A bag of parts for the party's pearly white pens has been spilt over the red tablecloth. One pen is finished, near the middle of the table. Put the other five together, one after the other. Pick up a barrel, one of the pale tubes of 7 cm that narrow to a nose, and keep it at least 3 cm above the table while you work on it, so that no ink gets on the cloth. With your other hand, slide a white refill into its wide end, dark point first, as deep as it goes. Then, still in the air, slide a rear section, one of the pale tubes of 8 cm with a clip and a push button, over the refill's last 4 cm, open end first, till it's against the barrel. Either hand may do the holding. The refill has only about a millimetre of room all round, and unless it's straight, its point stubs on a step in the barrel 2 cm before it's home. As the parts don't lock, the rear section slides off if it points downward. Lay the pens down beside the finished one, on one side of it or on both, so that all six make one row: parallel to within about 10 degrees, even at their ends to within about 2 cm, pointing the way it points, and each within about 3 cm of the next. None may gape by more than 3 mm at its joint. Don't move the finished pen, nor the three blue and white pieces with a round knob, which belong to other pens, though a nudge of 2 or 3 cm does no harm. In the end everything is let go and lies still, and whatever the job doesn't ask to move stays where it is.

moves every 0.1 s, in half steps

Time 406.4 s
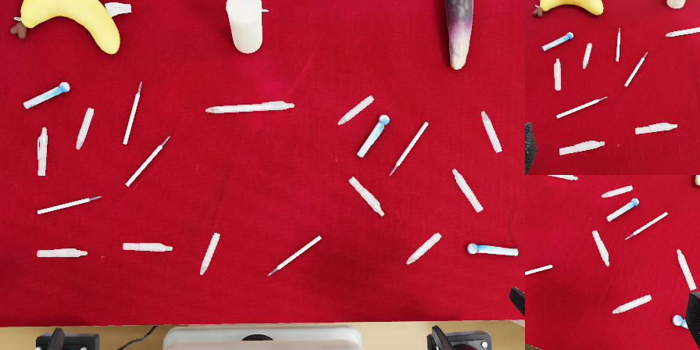C587 R561655216465568565591507541100 L425651210514560579599496486100

R501510518494508498500 L513498515486506497500
R501522534488516495500 L523496532474510494500
R503536556483524493481 L540498549464514493483
R502546570479530492481 L549496560462514493483
R502538554483522493490 L540496547472510494491
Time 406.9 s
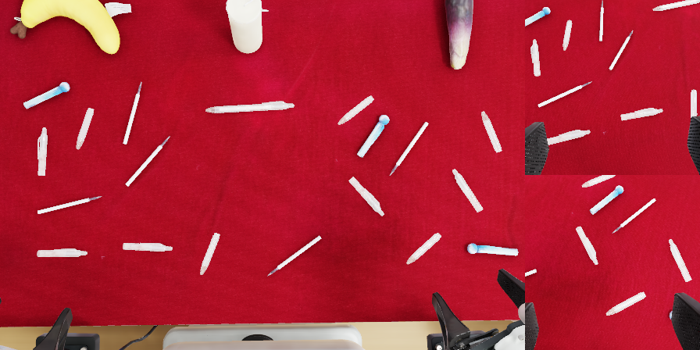C587 R561660224475576560595509529082 L429652216520575564598491480084

R503536556484526495480 L548504546474510496479
R507538561483528493480 L558512549472510498480
R505536557485524493490 L554514549474506498489
R506536555485522493480 L552522548476504502475
R505532557484522495480 L561530543476508504475
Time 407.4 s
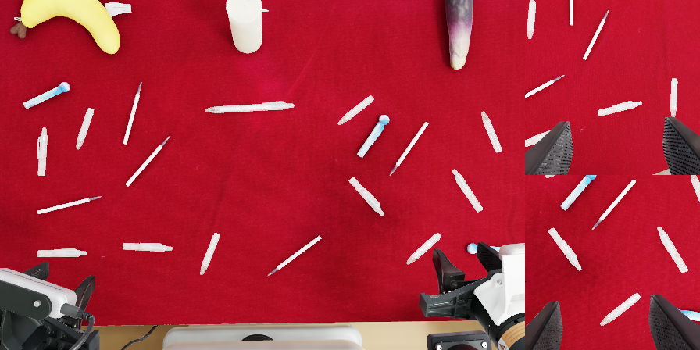C587 R561668233487585552599508512048 L439656224523586545596487475048

R507530561484524495490 L569536542474508504486
R505530563486524497481 L569544538473506506481
R505530563486524497481 L567548534475506508483
R505532563484526497490 L570552530477506508490
R504520546490518497500 L548536522486504505500
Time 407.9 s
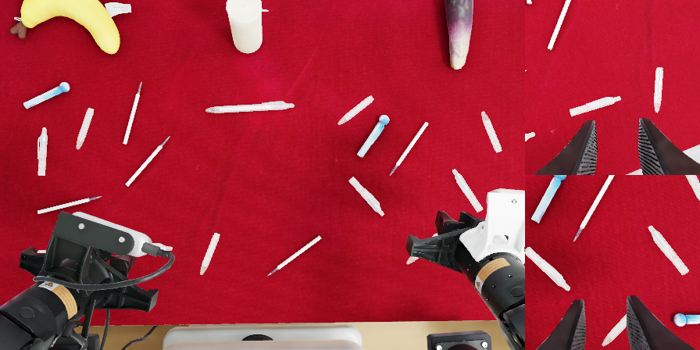C587 R561675243496591542600506496025 L451665230520594527595487473024

R506520547490518499500 L547540518487504507500
R506524549488518499500 L551548512487504509500
R505532557484522499500 L561560513483506511500
R503524542490516499500 L545544510487504507500
R505524543490518501500 L544548506489504507500
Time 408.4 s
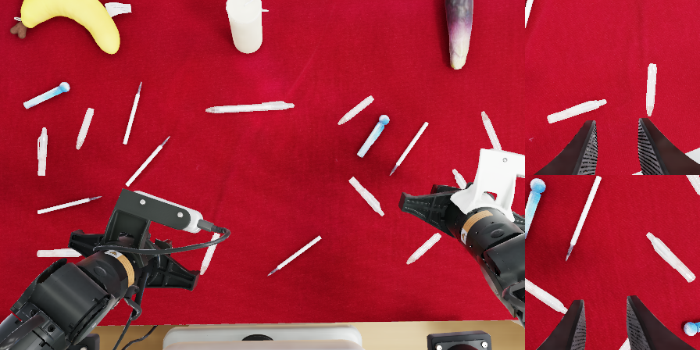C587 R561681251502595532598504483025 L460676232514598515595491470024

R504528546486520501500 L546556502489504507500
R506534555484522503500 L554568498487504511500
R505526539486518501500 L540550501491502507500
R505530535484520503500 L536552497491502507500
R507536539482522503500 L537560493491504509500
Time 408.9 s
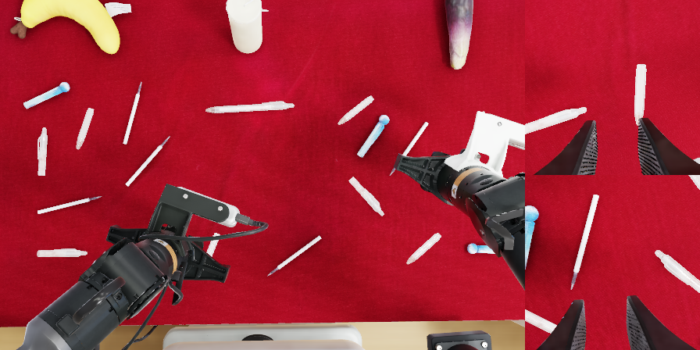C587 R561687261504597523595503470025 L468688231507600506595495468024

R506540545480524502500 L541570489489504511500
R506548551476528504500 L537574487491504511500
R506550551475528506500 L531568488493504509500
R507546543477526506500 L523554492495502508500
R505542533481522507500 L517540493
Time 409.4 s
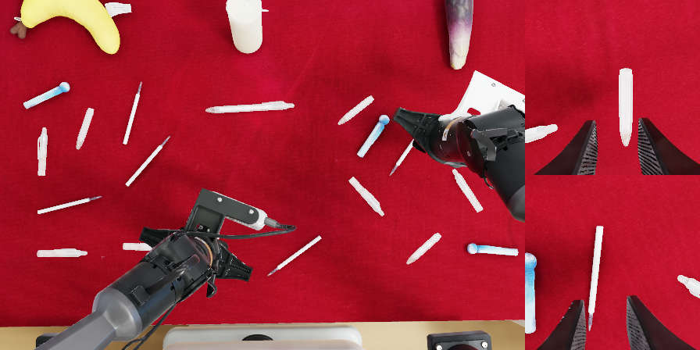C587 R561696272503600509589501454025 L474701228499600499594500466024

R506536525484520505500 L512528497
R507532519486516505500 L510522499
R507526515488514503500 L506520498498500502500
R505522510490512503500 L504518496
R506520504492508501500 L502514496
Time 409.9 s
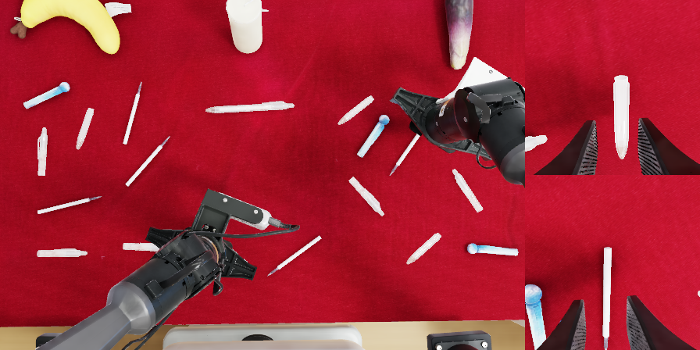C587 R561702277501600502585500447025 L474705228498600498594501466024

R506520502492506501500 L504508498
R506520500494506502500 L506504498
R506520500494506502500 L504504498
R506516498496504502500 L504504498
R506510500 L504502500
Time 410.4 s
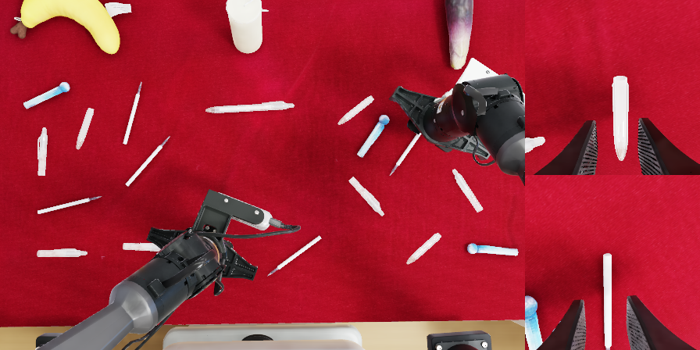C587 R561705277500600499583499445025 L475705228498600498594501465024

R504506502
R504504500
R504504500
R504502500
hold
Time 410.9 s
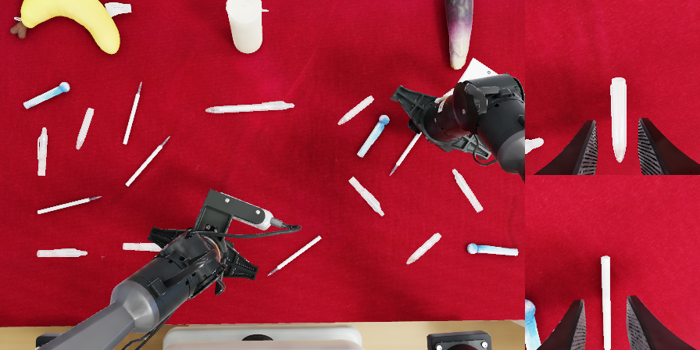C587 R562705277500600499583499444025 L475705228498600498594501465024

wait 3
R500506500 L500506500
R500512498 L500512500
R502518498 L502518502
R502520496 L502520502
R502516494 L500514500
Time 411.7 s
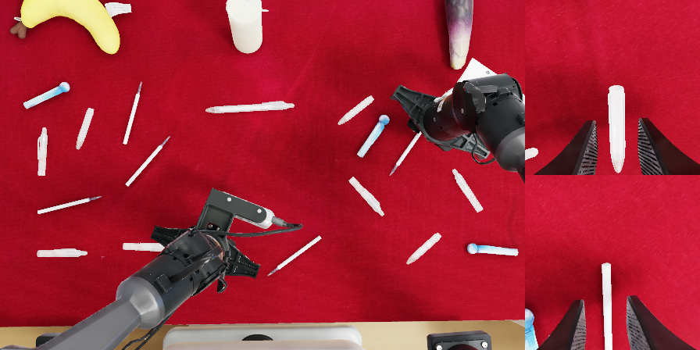C587 R562707277500600499582500443025 L476708228498600498594501465024

R501516492498500498500 L498514500
R501520490 L498514500
R501524490 L496518500
R501524490 L496520500
R501518490 L494516498
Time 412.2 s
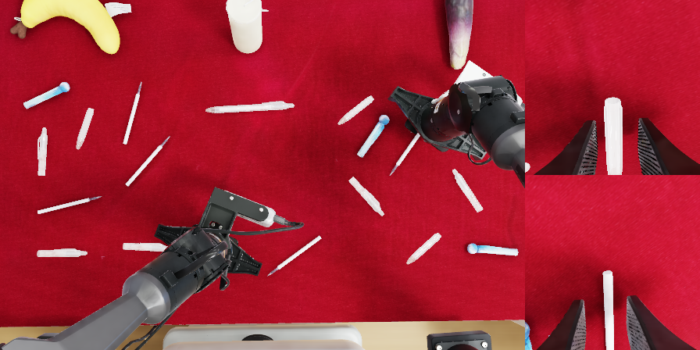C587 R562710277500600499582499443025 L476711229499600499594501465024

R503514490 L492512497
R503512490 L492510495
R503512490 L492510495
R503514490 L490512495
R503514490 L490512495
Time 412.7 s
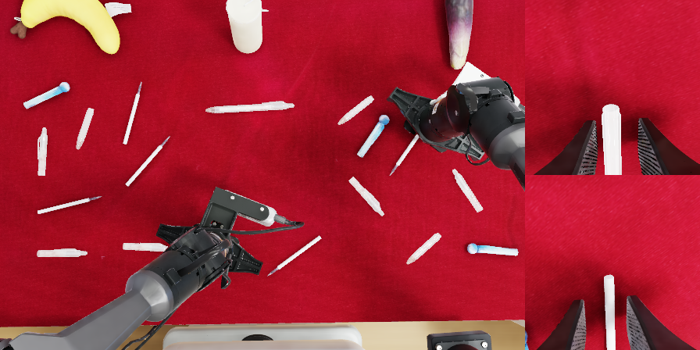C587 R562712277500600499582500443025 L477712229499600499594500466024

R503514490 L490512495
R503514490 L490512495
R503514490 L490512495
R503514490 L490510495
R503514490 L490510495
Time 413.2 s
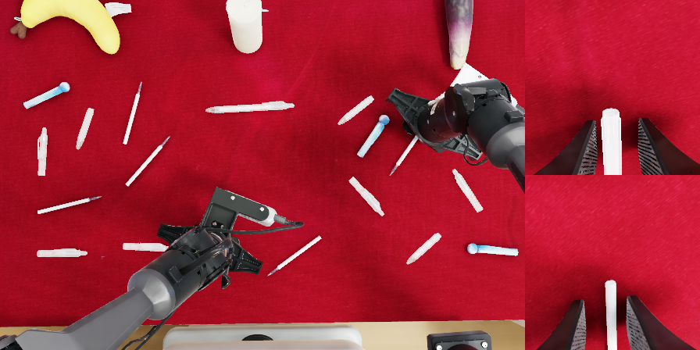C587 R561713277500600499582500443025 L477713229499600499594500466024

R500500500500500500500 L500500500500500500500
R500500500
hold
hold
R502504494
R505506488498498498500
R503506488
R503508488
R503510488
R503510488
R500500500500500500500
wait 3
R500500498500500500476 L496496498
R500500500500500500476 L492490497500500502500
R500502498500500500489 L492494497
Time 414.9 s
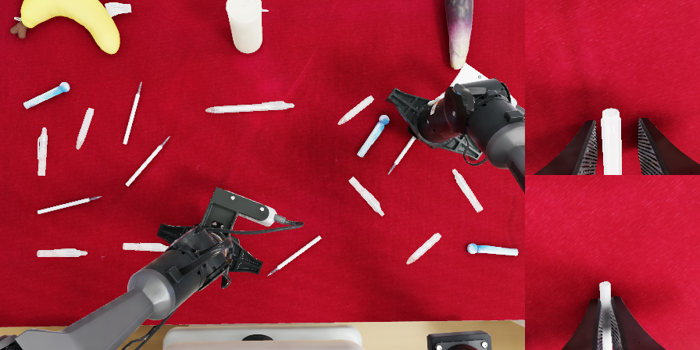C587 R561713277500600499582500443005 L477713229499600499594500466023

L492498497
L494502498
L494504498
L492504497
L492504497
L494504498
L492502497
L492502497498500502476
L494502498498500502476
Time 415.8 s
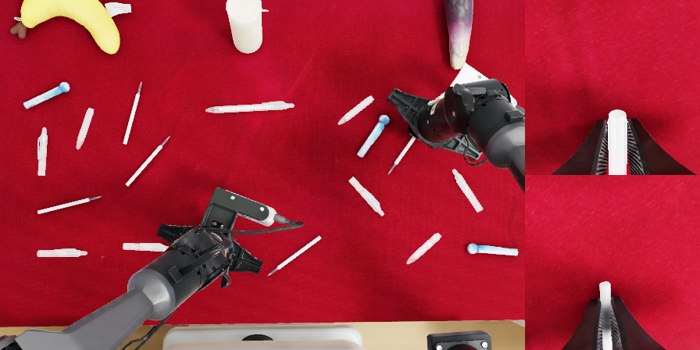C587 R561713277500600499582500443005 L477713229499600499594500466010

L492502497498500502489
L494502498498500502491
L494502496498500502491
L494502496498500502491
R488482503500498504496 L496482496498498496491
R475464506499496508496 L498462498497496490491
R453452510501492516496 L504446500498494480491
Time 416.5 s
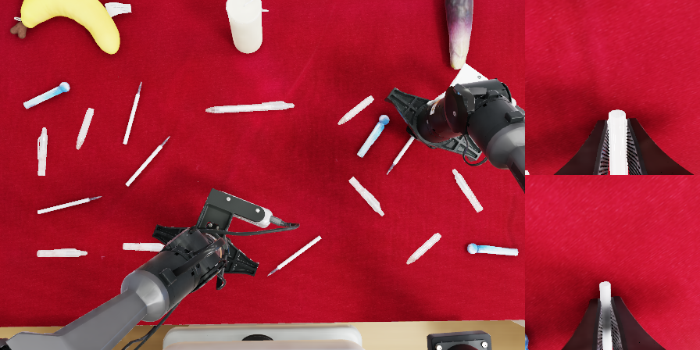C587 R560712277497600499582501442005 L475712228501600498594499466009

R432440519502490522496 L515432507498490470491
R424440522504488524496 L521432510501490466491
R416442519504486526496 L523434512501490466491
R412442517506484527496 L523436512501490466491
R409440515506482529496 L523434512501490466491
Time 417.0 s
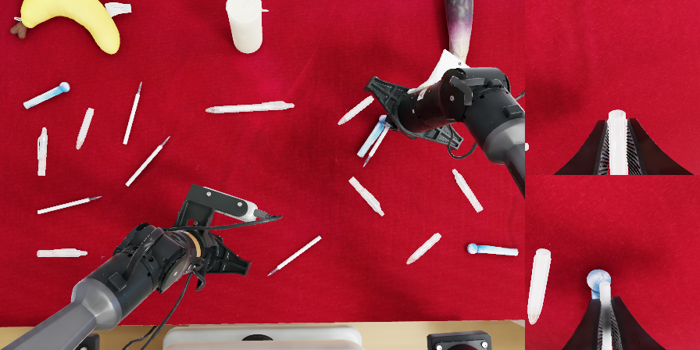C587 R546704280481598500584516448005 L477701229520598497594480472009

R431452512504486522496 L521448512502492474491
R431450510506486523496 L521446512502492474491
R425446510508484525496 L521440514502492472491
R413440511508482529496 L523432514503492466491
R433448509506484523496 L519446514504494474491
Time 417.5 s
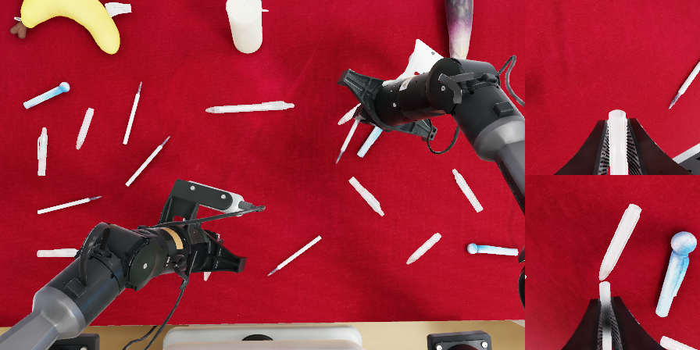C587 R533698282466594501584531455005 L479693231536593498591465477009

R419438507510482529496 L523436516505494468491
R401428506511478535496 L524422520505492462491
R379412504517474543496 L528406524506490452491
R371402502518472548496 L532400529506490448491
R376398496520474548496 L531400533508490448491
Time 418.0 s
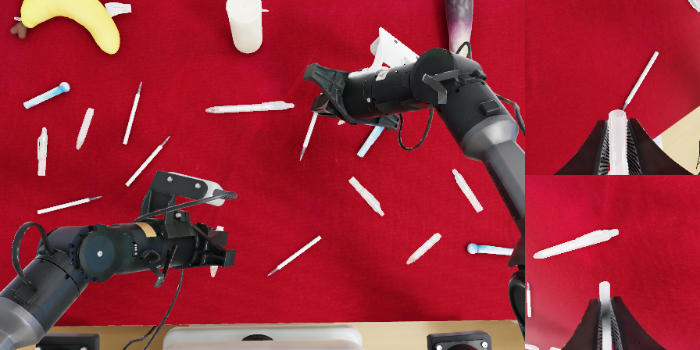C587 R516689283447585502580550466005 L482682234555584502582446482009

R380392494520474548496 L531398535510492449491
R392396491521476544496 L527410538512494453491
R407402488521478540496 L523422540511496459491
R421412486519482534496 L519434538511496465491
R445432487514486523496 L516450527508498475491
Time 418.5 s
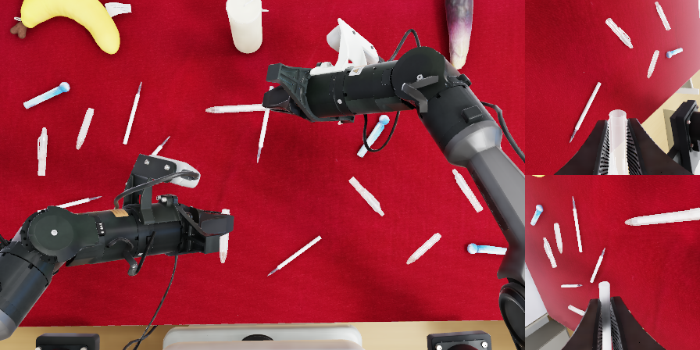C587 R497674282426567503566573481005 L485669241576565508565426483009

R453438486512488521496 L512460525505498482491
R459442485512488519496 L510468525505500488491
R461442483512488519496 L510470527505500490491
R463448481513488517496 L510470525505500490491
R469456481509490515496 L510472521505500492491
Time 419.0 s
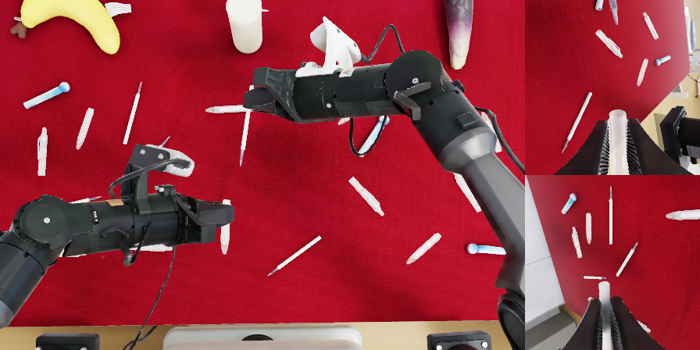C587 R490668281420560504559580488005 L485667244578561509562423483009

R477464484507492511496 L511474517505500492491
R481468482507492511496 L511474515505500492491
R484470479507494509496 L509476511505500492491
R482472476507494509496 L509476511505500492491
R482472476507494509496 L509476511504500494491
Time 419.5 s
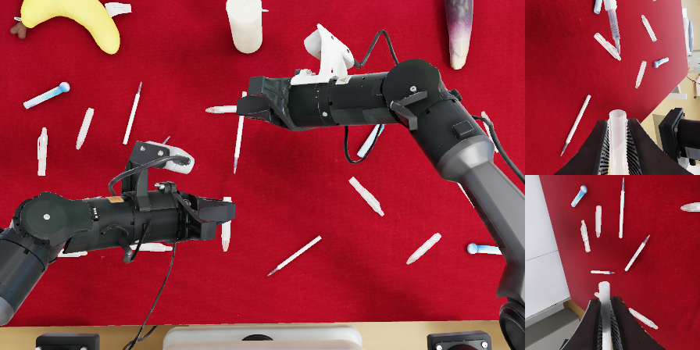C587 R489667278418557504557582489005 L486667244579561509562423483009

R484472481507494509496 L507476511504500494491
R487474487505494506496 L507480509504500494491
R489474491506494504496 L504486504
R491476493506496504496 L502492502
R491476493506496504496 L500494502
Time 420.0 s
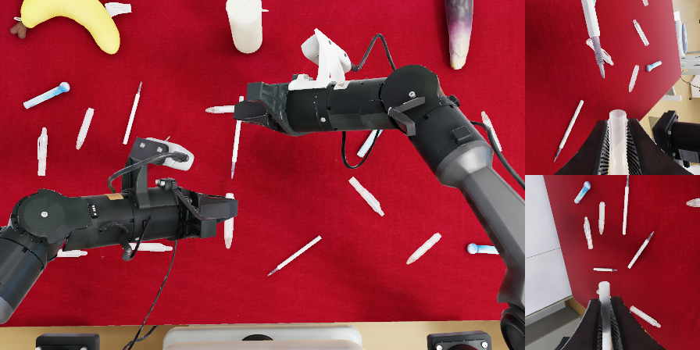C587 R488666276417556504555583491005 L487664245580559510559422482009

R491476493506496504496
R493480493504496504496
R494486496
R496492498
R498494498
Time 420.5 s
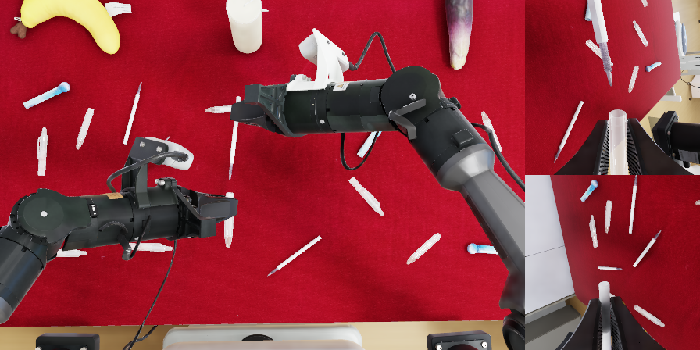C587 R487664276416555504554584493005 L487664246580559510559422481009

R498494498
R498496500
R498496502
hold
hold
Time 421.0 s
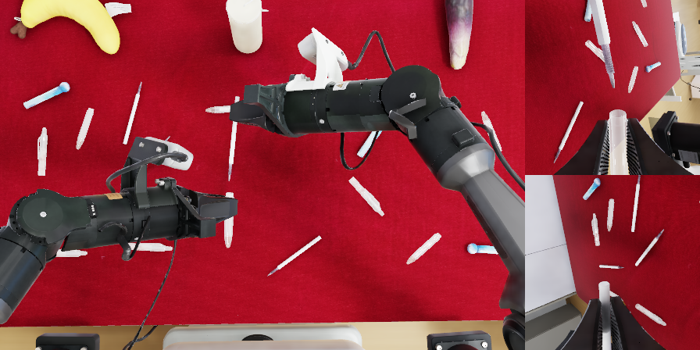C587 R487663276416554503554584493005 L487664246580558511559422481009

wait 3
R501502490
R501504484
R504506480
R503510482
R505512488
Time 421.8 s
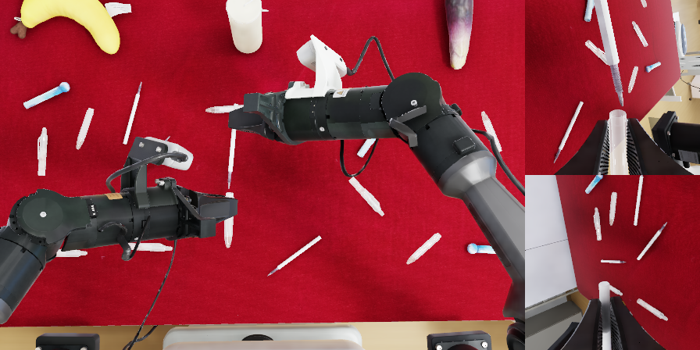C587 R486662273415553502553584494005 L487664246580558511559422481009

R505512490
R505512492
R503510492
R503510490
R503510490
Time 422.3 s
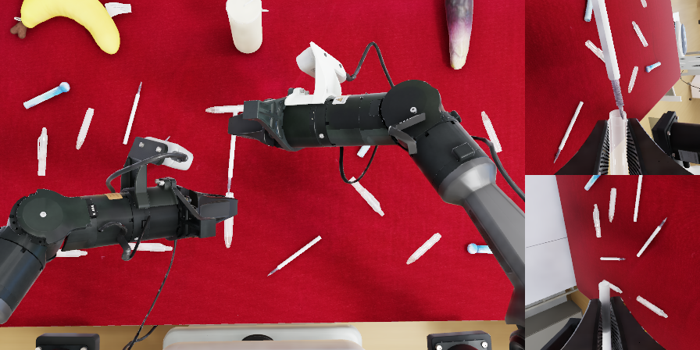C587 R486663271415553502553585494005 L487664246580558511559422481009

R505510490
R505510492
R504510496
R504510498
R504510498
R504510498
R504510498
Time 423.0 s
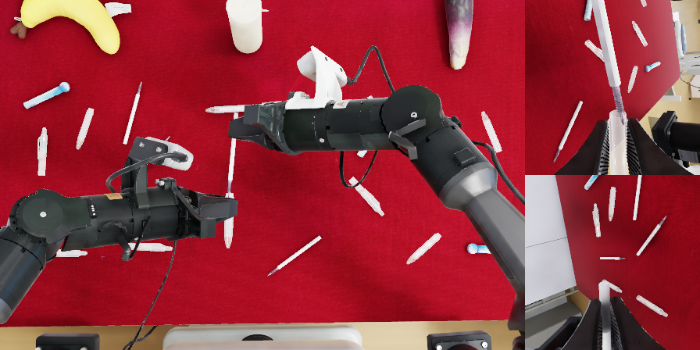C587 R486663270416553503553584494005 L487664246581558510559422481009

R502510498
R502506498
hold
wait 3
R498498496
R499494492
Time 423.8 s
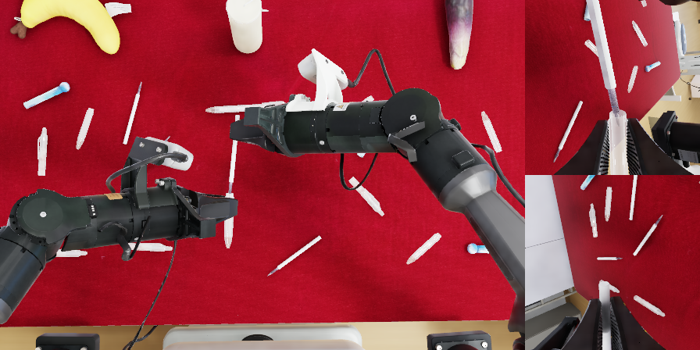C587 R487664270416554503554584493005 L487664246581558510559422481009

R497492486
R497492484
R497496488
R497496488
R497494486
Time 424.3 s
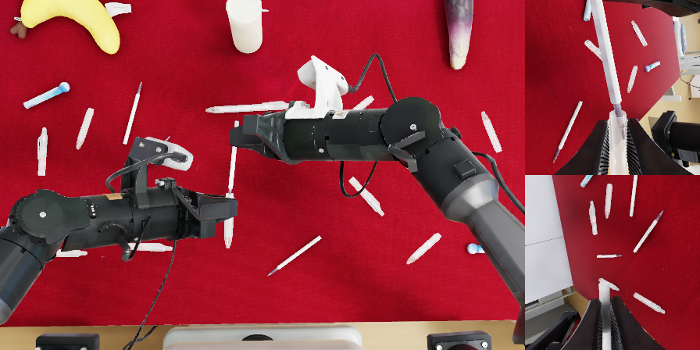C587 R487663268416555504554584494005 L487664245581558510559422481009

R497496484
R495498482
R496498480
R496498480
R495496482
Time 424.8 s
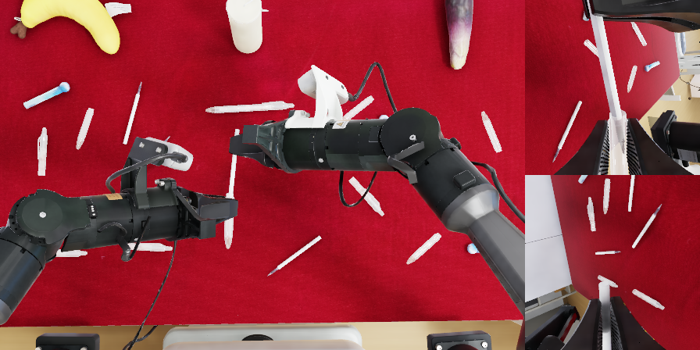C587 R487664265417555505555583493005 L487664245581558510559422481009

R495496484
R493496481502496502496
R494496479506494500496
R492494477512492501496
R492494475514490499496
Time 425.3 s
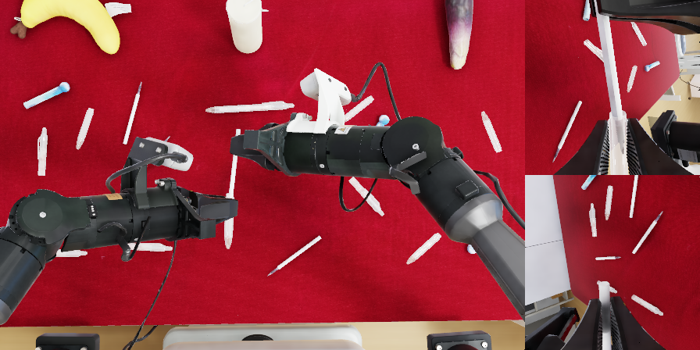C587 R487662265417555509555584498005 L487664245581558510559422481009

R490494473516488499496
R490496471518488499496
R490498469518488499496
R491500467518488497496
R491502465514488497496
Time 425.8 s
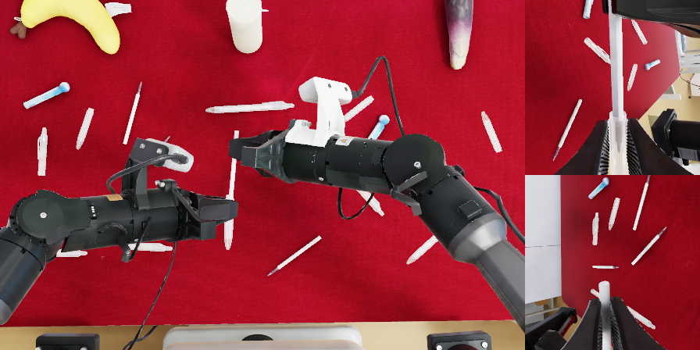C587 R487660264417554515555583510005 L487664245581558510559422481009

R489504463512488497496
R489508459504488498496
R489512457500488500496
R490516453496488500496
R488518449494488500496 L500498504
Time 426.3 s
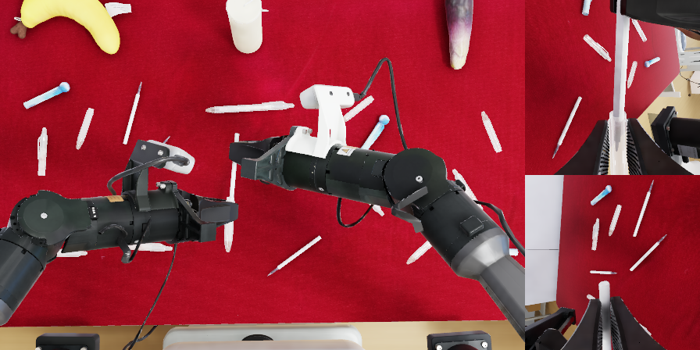C587 R487659263417553520556581516005 L487664244581558508559422481009

R489518443494486500496 L500498506
R487518441494486500496 L500498506
R485518443492484499496 L499498508
R483520438492482499496 L499498510
R483522436492482499496 L499496512
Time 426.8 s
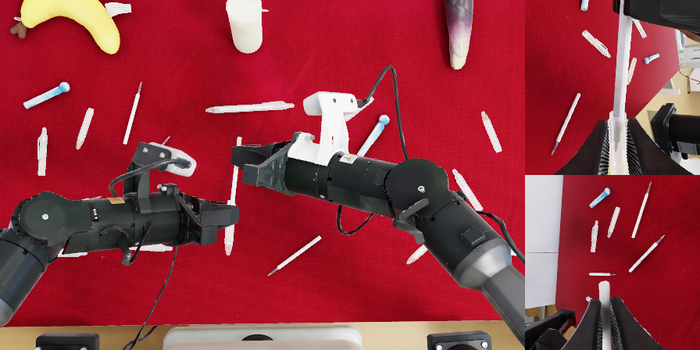C587 R488659262418553523556581516005 L487664243581558507559421481009

R483522432492482499496 L499496512
R481522432490482499496 L497496514
R488516451492486499496 L497496508
R491512465494488500496 L500498504
R491512465494488500496 L500498504
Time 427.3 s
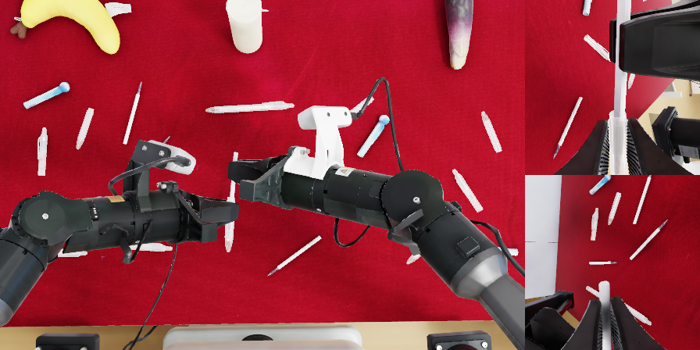C587 R487661258417553519556581516005 L487664244581559509559422480009

R491512465494488500496 L500498504
R491512465494488500496 L500498504
R491510465494488500496 L500498504
R491510465496488500496 L500498504
R491510467494488500496 L498498504
R490510473494486498496 L498498504
R490508479494486498496 L498498504
R489506485492486499496 L500498504
R491506489492486499496 L500500504
R491506493492486499496
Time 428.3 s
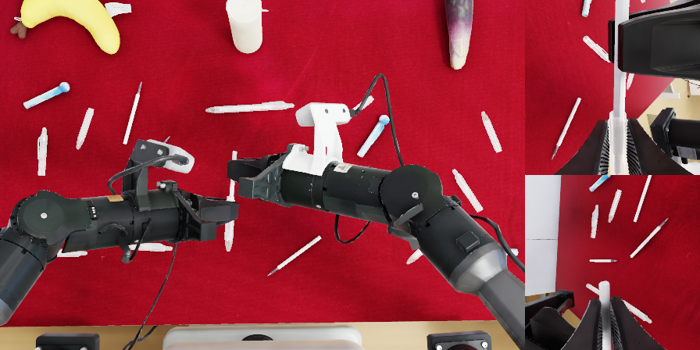C587 R486661258417554517556581516005 L487664244581558509559421481009

R492504497492488499496
R494504500492488497496
R496502502492490497496
R496502506494490500496 L500502496
R497500510494492500496 L500502494
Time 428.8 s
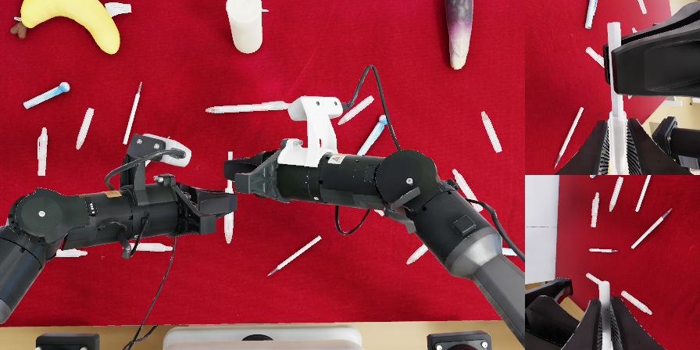C587 R485661258417555510556581517005 L487663247580558513559422481009

R501500514 L501506486496504502491
R503498510 L503506482496506502491
R504500504 L503506482496506502491
R504500500 L503504484496506500491
R504502496 L501504486
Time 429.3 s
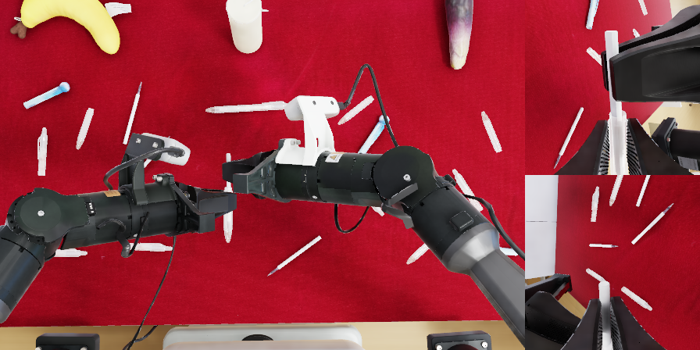C587 R485661257417555508556581517005 L486663247580558513559422482009

R504502496 L501504488
R502504494 L501504492
R503504492 L500504496
R503504490
R503504490
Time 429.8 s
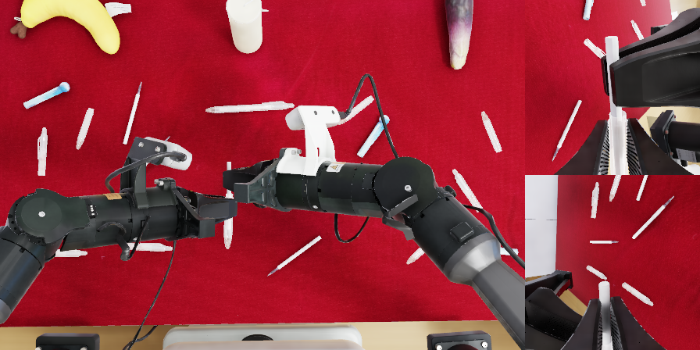C587 R485662254417555508556582516005 L487664245581558510559421482009

R502504494
R502504496 L500500504
R500502496 L500500504
L500500504
L500500504
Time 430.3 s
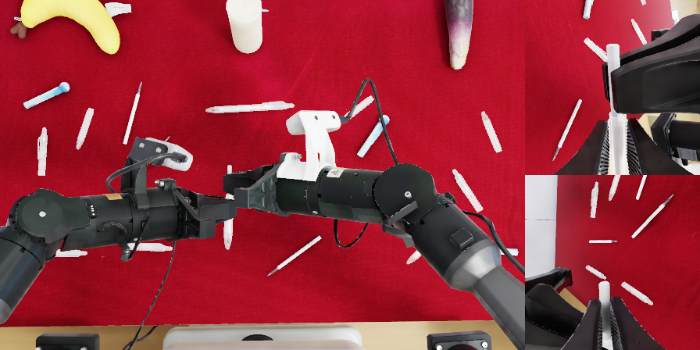C587 R485662253417555509556581516005 L487664245581558510559421481009

L500500504
L500500504
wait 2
R502502500
R502500502
R502500502500500500522
R502500502500500500522
R500500504500500500516
R500496506 L502496496
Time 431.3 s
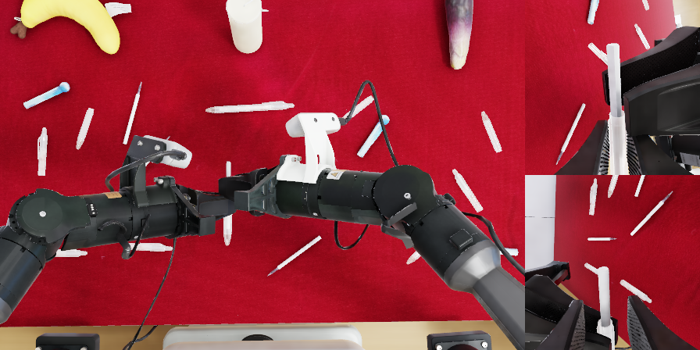C587 R485663253417555508556581516026 L486664246580559512560422482009

R499496508 L502496494
R501496508 L502498494
R501496508 L502498494
R520484506 L502498496
R538472503
R554474500500500496500
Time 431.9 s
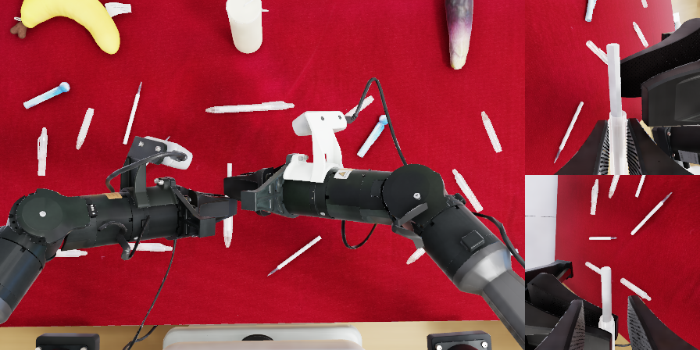C587 R487661253417555508556581517026 L487664246580558511559422481009

R564488497499498492500
R575512494495494484500
R585528491494492477500
R581530493496492478500
R583534493496492476500
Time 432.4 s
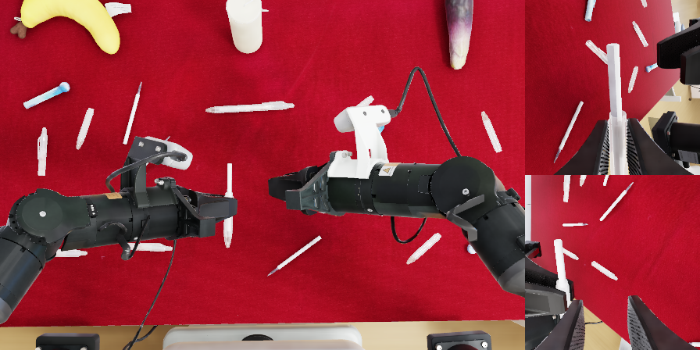C587 R503662253423564504564575520026 L487664246581558510559422481009

R585536493496492476500
R589538491496492474500
R563528493497496482500
R563528491497494482500
R569532494498494480500
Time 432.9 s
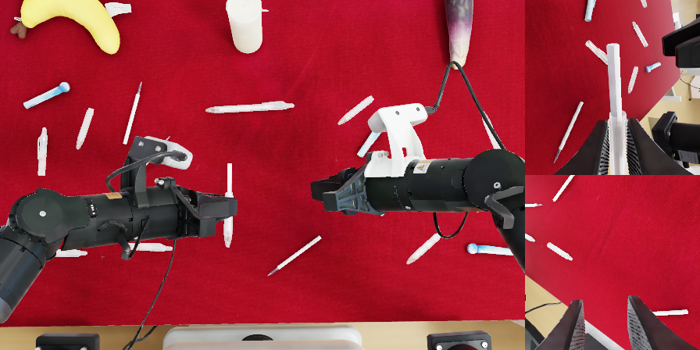C587 R517667252433575499573565523026 L487664246581558510559422481009

R583538493498492476500
R563528493499494482500
R563530493499492482500
R569532494500490480500
R583538493500490476500
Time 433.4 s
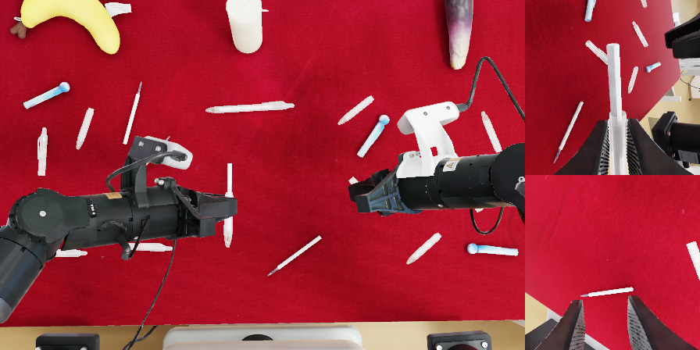C587 R529672252443582496579556526026 L487664246581558510559422481009

R561530493499492482500
R563534493500492480500
R569538492500490480500
R583546493500490476500
R561536493499492482500
